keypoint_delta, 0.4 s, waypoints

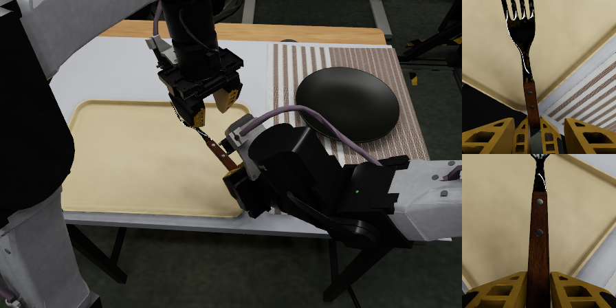R 2 467 280, -52 61 59, 76 1 66, 15. L -42 396 348, 8 99 -6, 79 -2 61, 35. Camera 546, -2 83 56, 100 2 0

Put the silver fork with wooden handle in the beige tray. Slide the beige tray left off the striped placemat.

R497489505514492522492492501 L501499499499500505493499498
